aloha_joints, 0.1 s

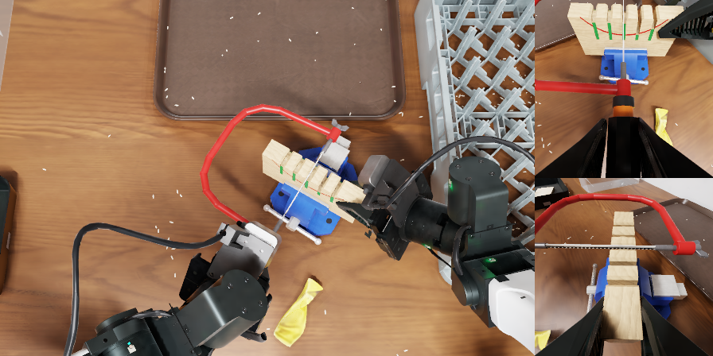R joints 14 75 21 16 -39 -26, 276 -79 115, 46 75 -47, 86 -52 1, 27. L joints -60 51 26 -22 -19 -22, 183 52 134, 62 -39 -69, -51 -86 2, 24. Camera 27 29 897, 34 1 -94, 0 -100 -1
[-1.052, 0.896, 0.460, -0.389, -0.328, -0.379, 0.25, 0.250, 1.310, 0.373, 0.281, -0.685, -0.451, 0.27]

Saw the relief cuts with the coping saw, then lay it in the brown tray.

[-0.961, 1.055, 0.523, -0.293, -0.259, -0.303, 0.00, 0.250, 1.310, 0.373, 0.281, -0.685, -0.451, 0.00]
